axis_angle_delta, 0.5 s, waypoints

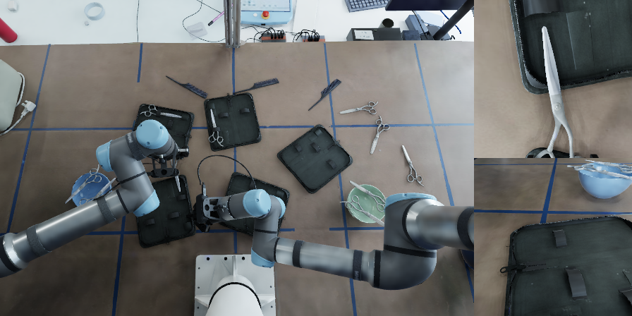R 252 156 20, -5 76 -65, 100 5 -1, 0. L 469 222 34, 10 2 -99, -7 100 2, 56. Camera 149 1 1041, 29 -1 -96, -3 -100 1

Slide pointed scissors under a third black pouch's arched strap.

right position: 0.0 -0.2 -0.5; rotation: -0.95 0.19 -0.24 0.7; gripper: 0.0
left position: -1.7 -0.4 -0.6; rotation: 0.27 -0.96 0.02 0.9; gripper: 4.6
